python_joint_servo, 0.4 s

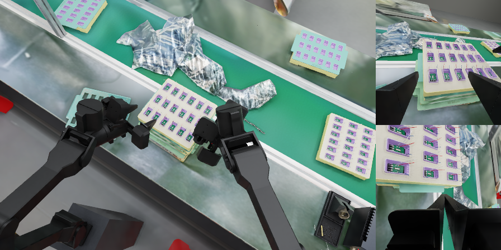R joints 37 115 104 -39 2 -50, 434 17 184, 54 37 -76, 84 -16 52, 0. L joints -2 73 45 -2 21 0, 385 231 189, 80 -39 -46, -34 -92 19, 82. Camera 141 3 855, 36 13 -92, 37 -93 2
right.servo_j([0.649, 2.004, 1.823, -0.674, 0.040, -0.879])
right.gripper.move(0.000)
left.servo_j([-0.035, 1.276, 0.791, -0.033, 0.367, -0.007])
left.gripper.move(0.082)

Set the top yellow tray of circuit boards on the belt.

right.servo_j([0.651, 2.022, 1.807, -0.639, 0.036, -0.883])
left.servo_j([-0.041, 1.294, 0.763, 0.014, 0.365, -0.008])
